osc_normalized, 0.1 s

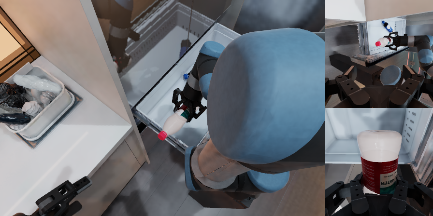R 295 -317 308, 1 43 -90, -100 1 0, 50. L 301 74 580, -4 -76 -65, -3 -65 76, 85. Camera 146 -20 1057, 28 -33 -90, -78 -62 -2

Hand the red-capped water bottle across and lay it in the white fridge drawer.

[0.001, -0.140, -0.084, -0.054, 0.002, 0.002, 0.76, 0.000, 0.000, 0.000, 0.000, 0.000, 0.000, -1.00]
